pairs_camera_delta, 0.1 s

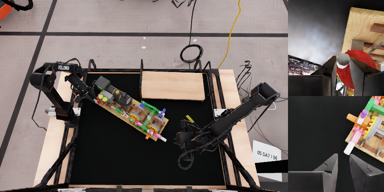R 156 223 859, -64 27 72, 2 -93 36, 14. L -307 24 1074, 60 71 37, 53 -70 48, 15. Camera 1043, -1 -41 -91

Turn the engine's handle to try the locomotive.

R: position x=+0 y=+0 z=+0 grip=-1 | L: position x=+0 y=+0 z=-1 rotation rx=-0.1 ry=-0.1 rz=+0.1 grip=-8
